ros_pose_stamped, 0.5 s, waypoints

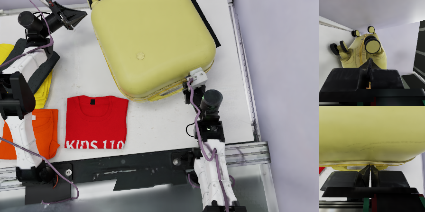R 298 -279 124, 89 28 -36, 30 -95 0, 0. L 613 92 164, 53 -85 6, -17 -3 99, 0. Camera 66 -159 885, 20 -2 -98, -10 -100 0
right_pose: {position: {x: 0.2981, y: -0.2793, z: 0.1239}, orientation: {x: -0.814, y: -0.123, z: -0.561, w: 0.086}}
right_gripper: {position: 0.0000}
left_pose: {position: {x: 0.6125, y: 0.0917, z: 0.1641}, orientation: {x: 0.671, y: 0.135, z: 0.254, w: 0.684}}
left_gripper: {position: 0.0000}

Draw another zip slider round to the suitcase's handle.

left_pose: {position: {x: 0.6172, y: 0.0867, z: 0.1297}, orientation: {x: 0.685, y: 0.191, z: 0.197, w: 0.675}}
